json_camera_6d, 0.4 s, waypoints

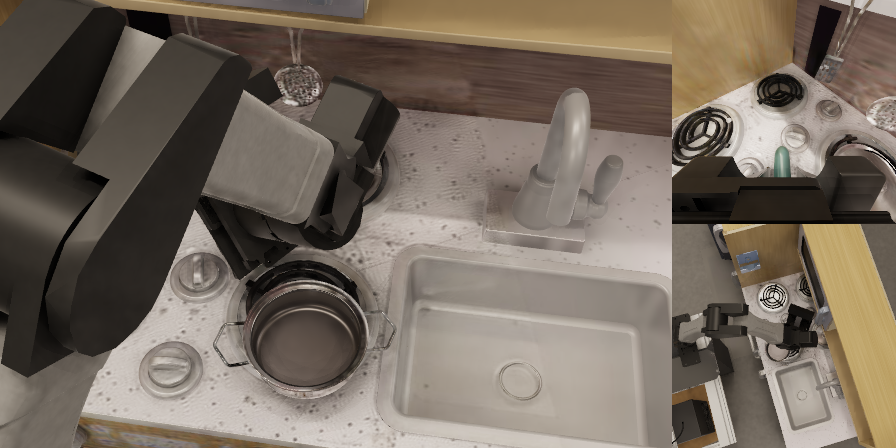R -86 12 777, -53 -8 85, 73 -56 40, 39. Camera 645, 0 -59 -80
{"arm": {"position": [-0.086, 0.012, 0.777], "rotation": [-0.442, -0.826, -0.350, 0.726, -0.558, 0.402], "gripper": 0.039}}

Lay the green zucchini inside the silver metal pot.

{"arm": {"position": [-0.086, 0.012, 0.777], "rotation": [-0.442, -0.826, -0.350, 0.726, -0.558, 0.402], "gripper": 0.020}}
